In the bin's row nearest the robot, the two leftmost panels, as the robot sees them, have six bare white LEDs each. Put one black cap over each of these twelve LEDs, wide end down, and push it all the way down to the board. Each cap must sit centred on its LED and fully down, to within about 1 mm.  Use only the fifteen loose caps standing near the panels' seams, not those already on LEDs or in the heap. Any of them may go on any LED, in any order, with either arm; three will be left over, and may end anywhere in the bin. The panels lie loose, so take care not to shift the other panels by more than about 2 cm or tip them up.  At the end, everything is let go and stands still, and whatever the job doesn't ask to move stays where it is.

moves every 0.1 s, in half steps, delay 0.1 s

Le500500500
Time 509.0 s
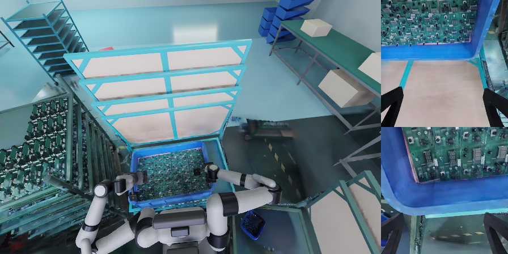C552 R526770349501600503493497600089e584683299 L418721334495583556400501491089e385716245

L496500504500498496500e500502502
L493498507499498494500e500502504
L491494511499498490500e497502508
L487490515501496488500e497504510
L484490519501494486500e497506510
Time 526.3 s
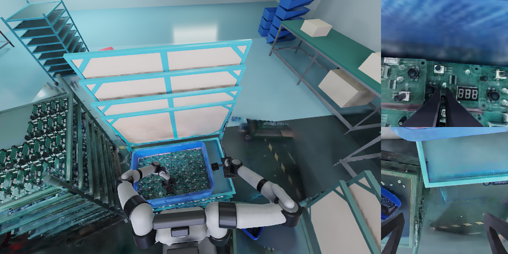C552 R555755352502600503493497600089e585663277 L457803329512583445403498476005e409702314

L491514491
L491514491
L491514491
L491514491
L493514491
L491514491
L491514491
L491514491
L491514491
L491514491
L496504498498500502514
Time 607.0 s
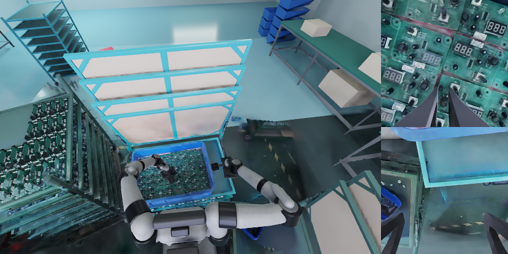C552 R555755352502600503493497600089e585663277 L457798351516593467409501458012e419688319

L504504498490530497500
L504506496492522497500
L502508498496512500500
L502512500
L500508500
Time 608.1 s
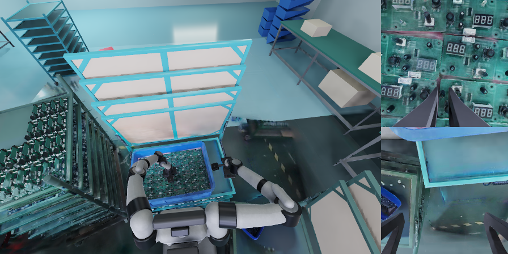C552 R555755352502600503493497600089e585663277 L457800351511590458403501476012e425696323

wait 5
L500504502
L502508504
L502508502
L502506498
L502508498
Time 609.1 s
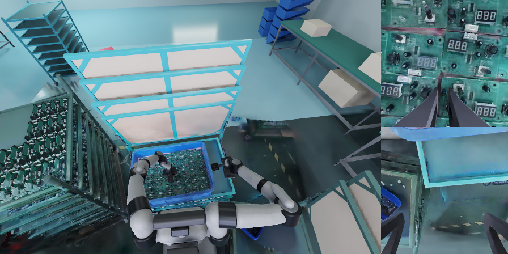C552 R555755352502600503493497600089e585663277 L457801352511590458403501476012e426697323

L500510500
L502506500
hold
hold
hold
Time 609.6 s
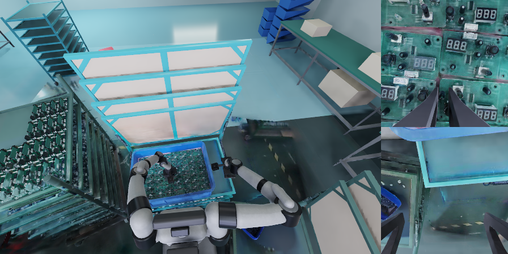C552 R555755352502600503493497600089e585663277 L457802352510590458403500476012e426698323

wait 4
L502500500500500498494
L500500500500500500494
hold
hold
hold
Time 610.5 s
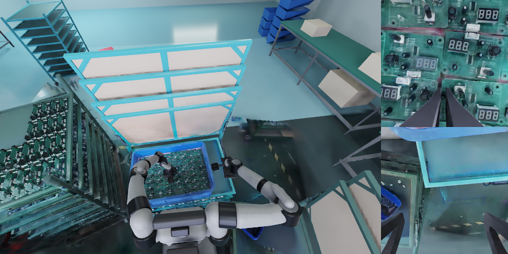C552 R555755352502600503493497600089e585663277 L458802352511590458403501476005e426698323

hold
L498488500500500500506
L496476498
L496458502
L488452503
L470460494500502504500
L457474482499508506500
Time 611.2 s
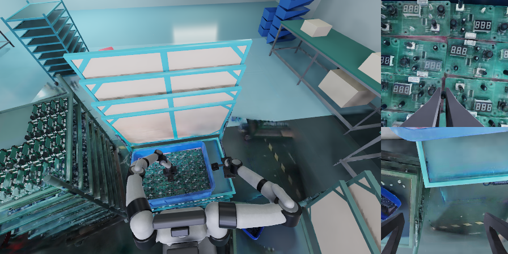C552 R555755352502600503493497600089e585663277 L458794351512590458403502477006e424692322

L439490467498510506500
L433496462498510504500
L433498462498508502500
L433496462498508502500
L433496460498508502500
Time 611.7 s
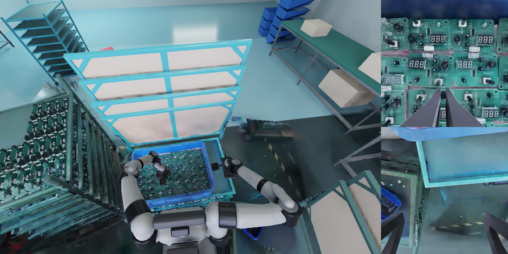C552 R555755352502600503493497600089e585663277 L445793343505589455401499485006e418687319

L435498462498508502500
L433498460498508502500
L435496460498508500500
L435496458498508500500
L433498460498508502500
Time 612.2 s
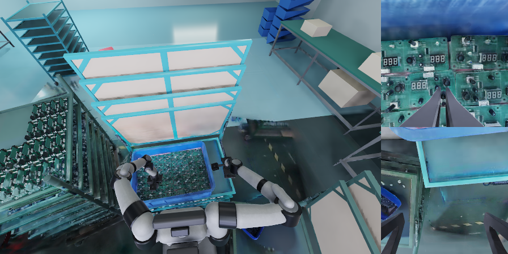C552 R555755352502600503493497600089e585663277 L429793334501589454400497494006e410685314

L433498456498508502500
L435498456498508502500
L435498456498508502500
L433498458498508502500
L439498459496508502500e467500467
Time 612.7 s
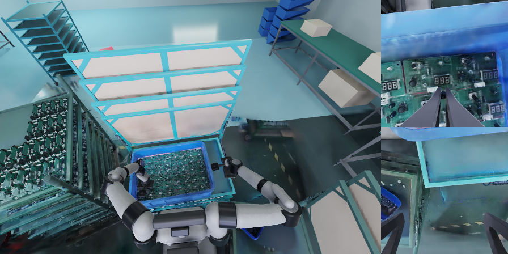C552 R555755352502600503493497600089e585663277 L414793324495588453400495502006e404683307

L464498473e476502478
L474502476498502500500
L472504478498506500500
L470504475498504500500
L474502478498502500500
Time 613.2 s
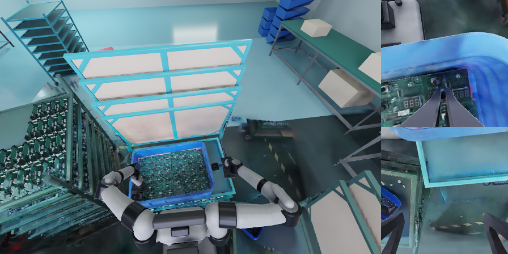C552 R555755352502600503493497600089e585663277 L404793318491587452400494508006e399683303

L481502482498502500500
L487502487
L493506491
L497508494498502498500
L497510494
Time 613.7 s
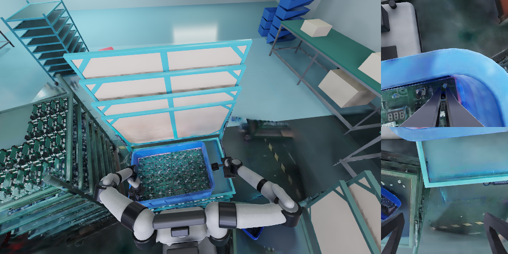C552 R555755352502600503493497600089e585663277 L400794315489587452401493510006e397683301

L497510494
L496508496
L496508498
L498508500
L500506500
